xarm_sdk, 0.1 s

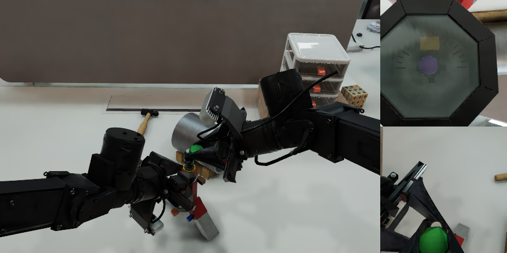R 370 -13 210, 23 84 -48, 97 -26 1, 26. L 370 10 148, 61 -62 -50, 71 70 0, 32. Camera -43 1 606, 77 0 -63, 0 -100 0
right.set_servo_cartesian([370.4, -13.3, 210.0, 178.4, -61.1, 76.3])
right.set_gripper_position(248)
left.set_servo_cartesian([370.1, 10.5, 147.6, 179.8, 60.3, 134.2])
left.set_gripper_position(310)

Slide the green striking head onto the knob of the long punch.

right.set_servo_cartesian([372.3, -7.2, 206.1, 179.4, -60.4, 75.1])
right.set_gripper_position(0)
left.set_servo_cartesian([370.0, 10.4, 147.6, 179.7, 60.3, 134.1])
left.set_gripper_position(0)
